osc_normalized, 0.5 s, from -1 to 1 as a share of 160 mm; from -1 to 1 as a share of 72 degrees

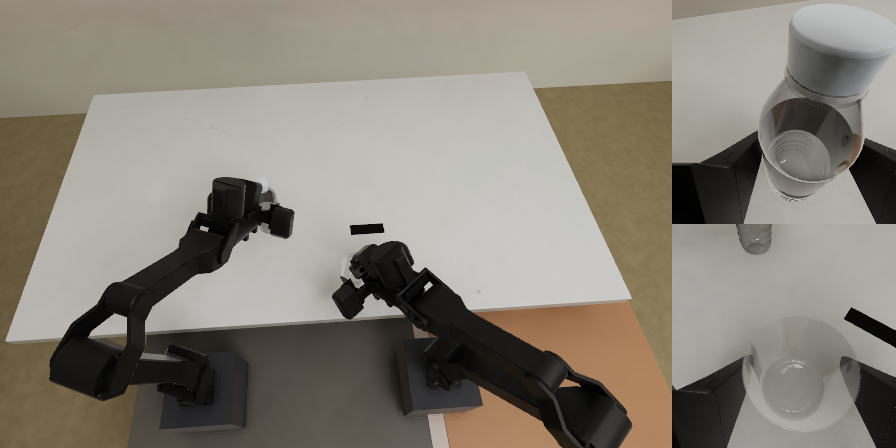R 207 -88 75, 60 46 -65, 61 -79 0, 64. L 366 108 117, 76 -29 -59, -35 -94 1, 53. Camera -133 -32 856, 51 -2 -86, -7 -100 -1

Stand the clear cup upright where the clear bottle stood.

[-0.011, -0.012, -0.095, 0.000, 0.001, 0.003, -0.32, 0.015, -0.014, -0.111, 0.000, 0.000, 0.000, -0.06]
